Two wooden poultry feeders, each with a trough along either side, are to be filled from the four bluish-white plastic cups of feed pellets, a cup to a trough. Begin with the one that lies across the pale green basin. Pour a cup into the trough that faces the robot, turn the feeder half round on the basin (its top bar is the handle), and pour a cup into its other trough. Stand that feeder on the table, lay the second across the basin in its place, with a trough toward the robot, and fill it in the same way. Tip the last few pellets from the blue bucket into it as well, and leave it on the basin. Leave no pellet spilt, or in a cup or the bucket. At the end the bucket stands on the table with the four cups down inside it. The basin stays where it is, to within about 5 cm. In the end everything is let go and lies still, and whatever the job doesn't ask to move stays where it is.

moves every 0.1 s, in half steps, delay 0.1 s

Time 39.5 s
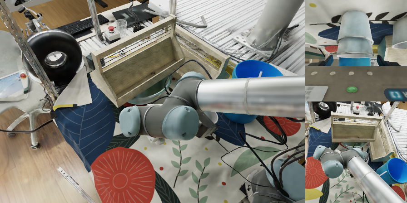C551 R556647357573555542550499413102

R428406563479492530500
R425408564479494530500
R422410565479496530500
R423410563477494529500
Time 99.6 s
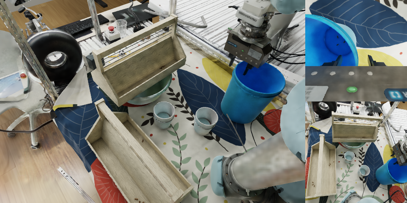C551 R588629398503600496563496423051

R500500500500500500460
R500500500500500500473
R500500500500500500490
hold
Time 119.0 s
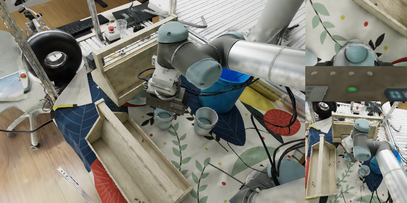C551 R515660363500600499594500465081

R500500500500500500460
R502470501
R504440502502502501490
R515404510
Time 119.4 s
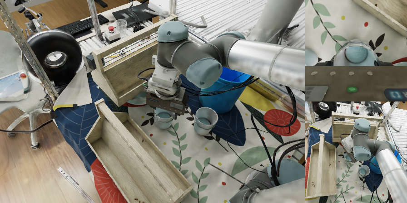C551 R515657363500600499594500465081

R528392516502504501490
R544384523500504500490
R551388527
R562394532500504500490
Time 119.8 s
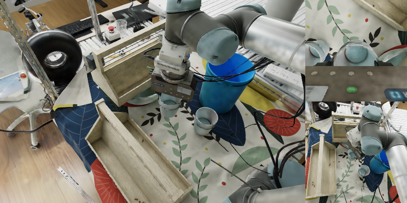C551 R521639366500600500593500463081

R566398534
R572402535502504501490
R574404536
R577406539502504501490
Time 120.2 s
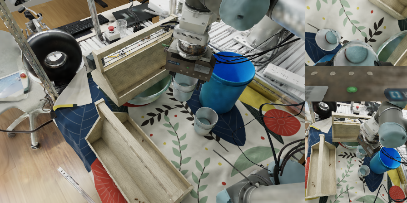C551 R533621372500600500592500461081

R577406539
R578408540500504500490
R579412538
R580414541500504500490
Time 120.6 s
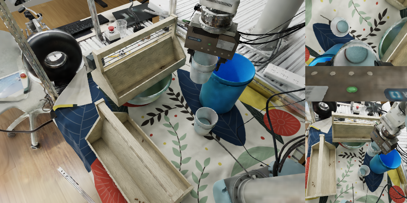C551 R547604379500600500591500459081

R582416542
R580416541
R579418538500502500490
R565432531
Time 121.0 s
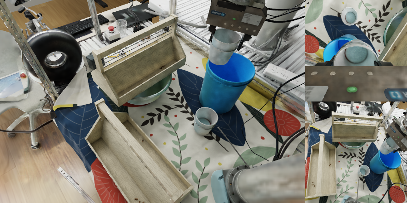C551 R561589386500600500591500458081

R554444526
R529470514
R514486507
hold
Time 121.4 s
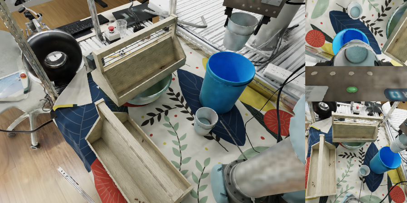C551 R570580390500600500590500457081

hold
R502510505
R506542516
R514584527
R520626532
R525654527
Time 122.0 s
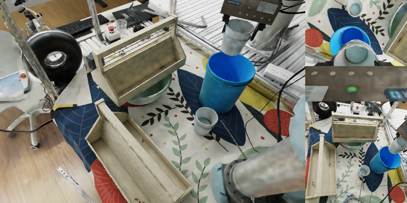C551 R571590393500600500590500457081

R526670519
R527672504
R523656493
R518626486
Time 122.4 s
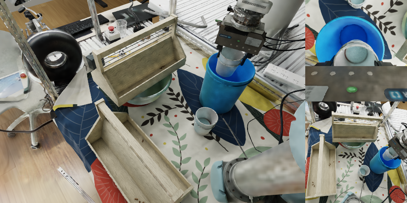C551 R576620396500600500590500457081

R511580490
R505536494
R501508498
hold
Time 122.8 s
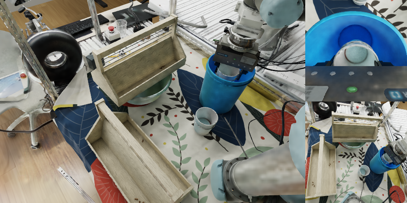C551 R577634394500600500590500457081

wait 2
R500508500
R500516500500502500490
R500528500
R500532500
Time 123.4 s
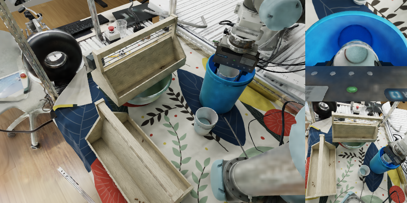C551 R577635394500600500590500457081

R500536500
R500528500
R500528500
R500530500
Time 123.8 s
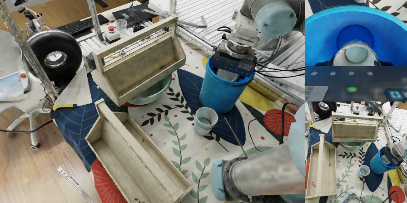C551 R577641394500600500590500456081

R500534500
R500530500
R500526500
R500524500
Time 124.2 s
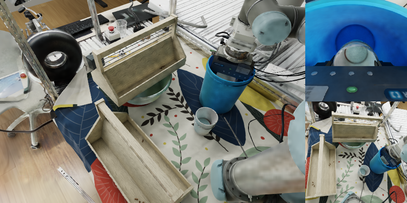C551 R578646394500600500590500456081

R500524500
R500522500
R500520500
R500516500
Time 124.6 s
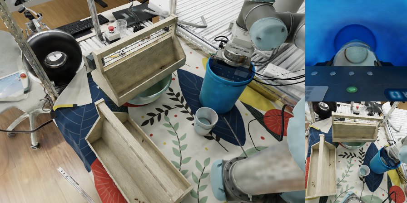C551 R578650394500600500590500456081

R500514500
R500512500
R500512500
R500512500
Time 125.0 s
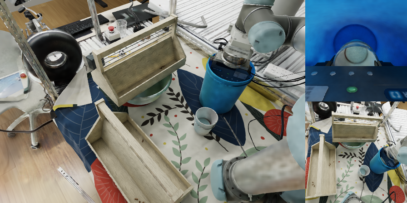C551 R578652394500600500590500456081

R500512500
R500512500
R500510500
R500508500
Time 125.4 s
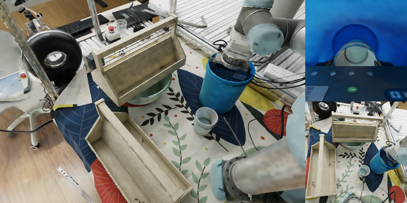C551 R578654394500600500590500456081

R500508500
R500508500
R500508500
R500508500
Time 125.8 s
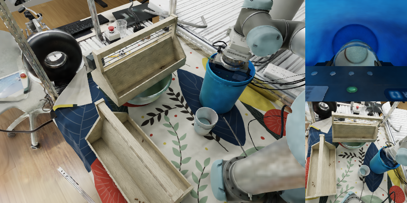C551 R578655394500600500590500456081

R500508500
R500508500
R500506500
R500508500
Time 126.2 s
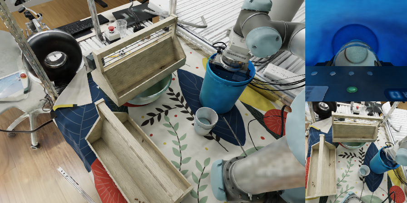C551 R578656395500600500590500456081

R500508500
R500508500
R500506500
hold
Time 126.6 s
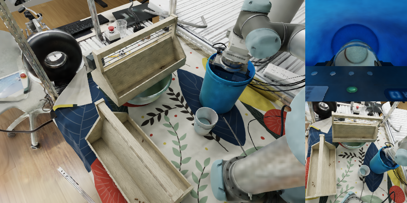C551 R578657395500600500590500456081

hold
hold
hold
R498500499500500500527
R498500499500500500527
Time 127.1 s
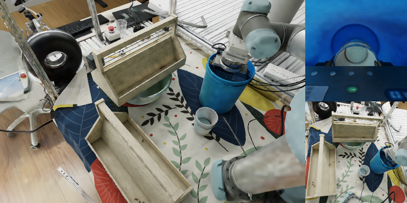C551 R578657395500600500590500456082

R499468497500500500523
R499434497500500500506
R500392500
R501376503
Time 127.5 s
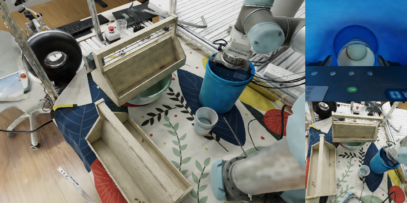C551 R577650394500600500590500456106

R501366507
R501364512
R499366497
R498370481
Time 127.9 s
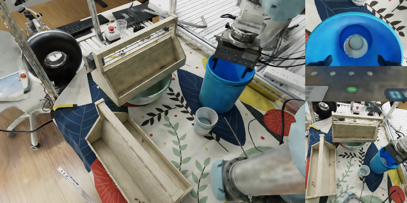C551 R578627395500600500590500456106

R496384449
R495394431
R495416427
R498430439
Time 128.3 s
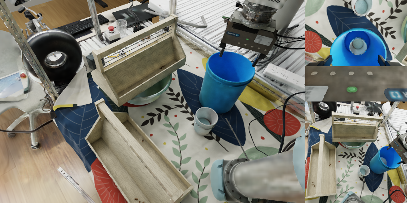C551 R577607386500600500590500456106

R499460466
R501480485
hold
hold
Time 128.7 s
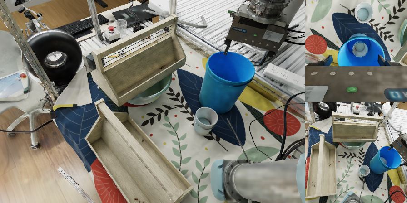C551 R577601380500600500590500456106

R493510497
R472542484
R446588465
R426628442
R419654423
R422662409
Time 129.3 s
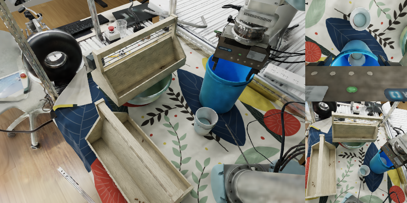C551 R567617374500600500590500456106

R432654405
R448628415
R469586441
R487538472
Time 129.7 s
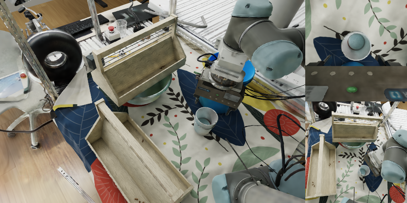C551 R556643358500600500590500456106

R496508494
hold
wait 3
R499528502
R499580502
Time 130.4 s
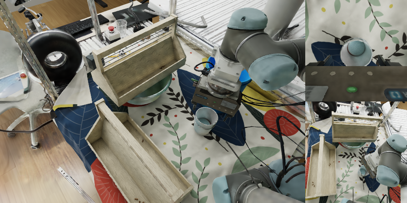C551 R555646356500600500590500456106

R502604496
R503570495
R502522496
hold
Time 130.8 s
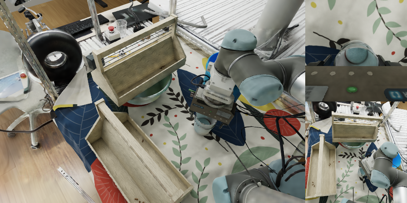C551 R555659356500600500590500456106

hold
hold
R500502500500500500460
R500502500500500500460
R500502500500500500460
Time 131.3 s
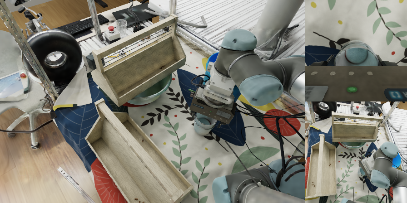C551 R555659356500600500590500456088

R501500498500500500460
R501500498498500499460
R501500498498500499460
R500470500
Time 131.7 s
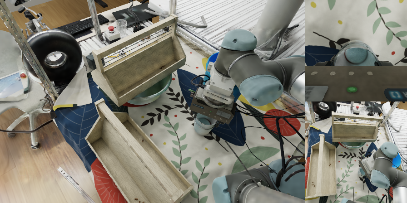C551 R555659356500600500590500456081

R500442500
R500400504496502505490
R502386505493506505490
R504372511489508508490
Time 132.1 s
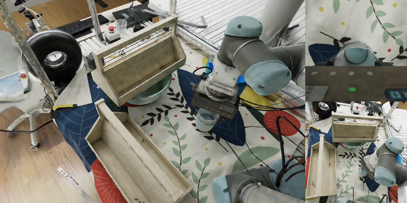C551 R555648356499600497590500456081

R506374512490508506490
R508374520490510506490
R511376523491510505490
R517380535492512503490
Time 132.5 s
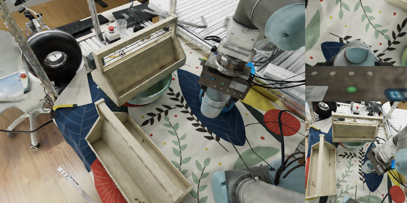C551 R556626358495599491587500451081

R521382539495512502490
R527388551500514500490
R530392557504514497490
R539400567507514495490
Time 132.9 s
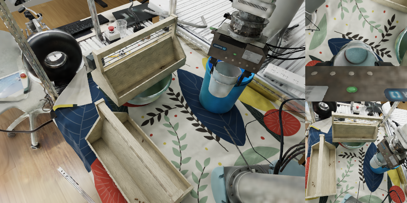C551 R560605365493599489583500444081

R542404574509514491490
R545412577511512490490
R543416576513512491490
R538430565512508494490
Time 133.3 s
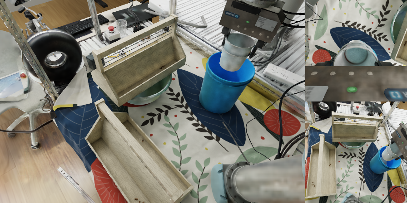C551 R568588378497600495578499437081

R532440553509506495490
R517468528
R507486512
hold
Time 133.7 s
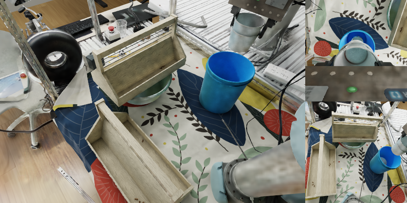C551 R573579387500600500576500435081

hold
R500510504
R502542519
R508586535
R512628544
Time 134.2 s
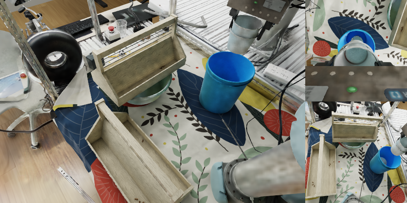C551 R573584389500600500576500435081

R516656541
R517674530
R516674517
R514660502
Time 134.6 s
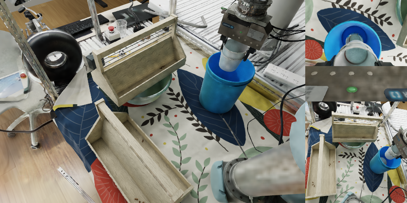C551 R576612395500600500576500435081

R512628494
R506582492
R504536497
R500508500
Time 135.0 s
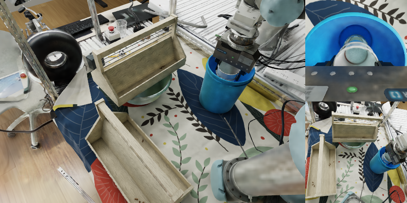C551 R577633395500600500576500435081

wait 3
R500506500
R500514500
R500516500
R500514500
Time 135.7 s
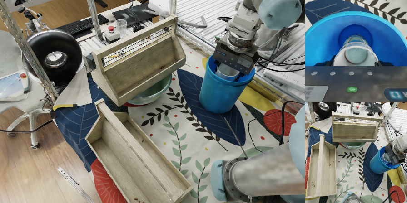C551 R577635395500600500576500435081

R500514500
R500514500
R500514500
R500512500
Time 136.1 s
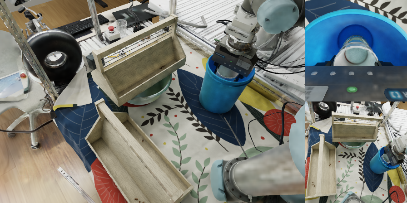C551 R577637395500600500576500435081

R500512500
R500510500
R500510500
R500510500
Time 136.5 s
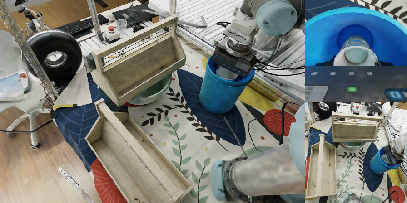C551 R577639395500600500576500435081

R500510500
R500508500
R500508500
R500506500
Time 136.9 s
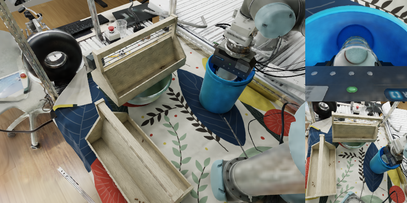C551 R577640395500600500576500435081

R500506500
R500504500
R500506500
R500506500
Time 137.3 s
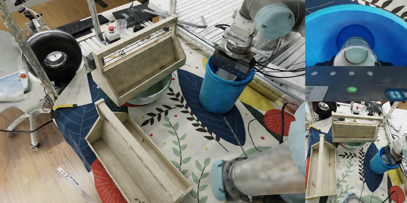C551 R577641395500600500576500435081

R500508500
R500508500
R500508500
R500506500
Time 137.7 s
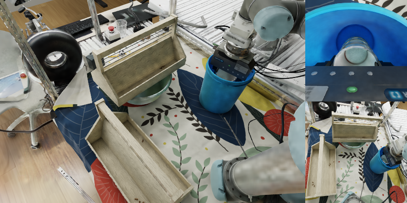C551 R577642395500600500576500435081

R500504500
hold
hold
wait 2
R500500500500500500521
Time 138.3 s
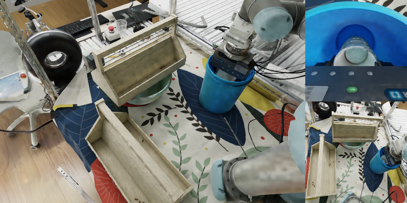C551 R577643395500600500576500435081

R500500500500500500521
R498472499500500500518
R498442499
R502402501
